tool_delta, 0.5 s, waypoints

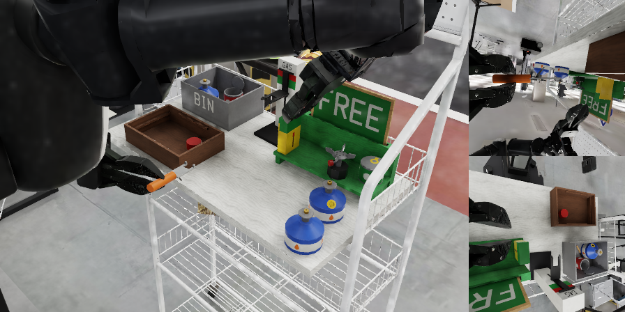R 117 522 896, -35 86 37, 72 0 70, 23. L -147 591 772, 95 4 -32, 10 -98 15, 17. Camera 720, 0 57 82, 100 0 0

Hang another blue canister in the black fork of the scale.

R354459449506486491500 L500500500500500500483
